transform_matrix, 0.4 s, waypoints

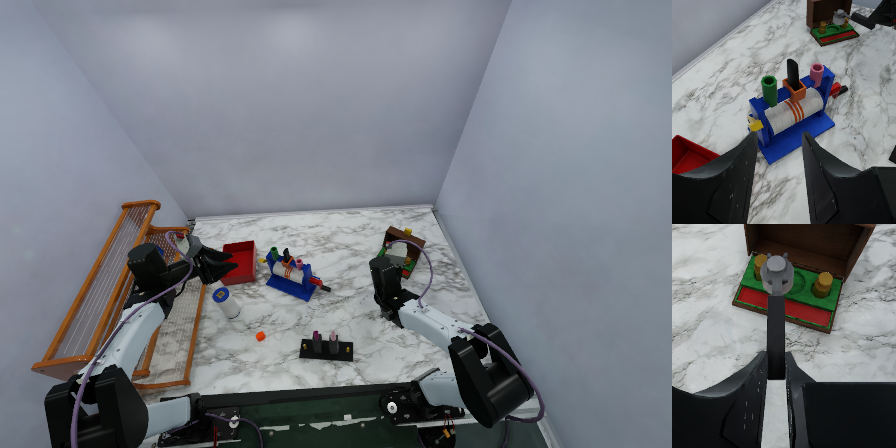R 359 -270 116, 85 -33 -40, -35 -94 4, 15. L 355 211 250, 51 -86 -8, -86 -51 0, 35. Camera -111 -68 879, 67 -4 -74, -8 -100 -2
right matrix: 0.390 -0.348 0.852 0.359 -0.105 -0.936 -0.335 -0.270 0.915 0.042 -0.402 0.116; gripper: 0.015
left matrix: 0.042 -0.862 0.506 0.355 -0.072 -0.508 -0.859 0.211 0.996 0.000 -0.084 0.250; gripper: 0.035

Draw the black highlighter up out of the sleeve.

right matrix: 0.339 -0.290 0.895 0.372 -0.110 -0.957 -0.268 -0.293 0.934 -0.008 -0.357 0.110; gripper: 0.000
left matrix: 0.042 -0.861 0.506 0.355 -0.073 -0.508 -0.858 0.211 0.996 -0.001 -0.084 0.250; gripper: 0.036
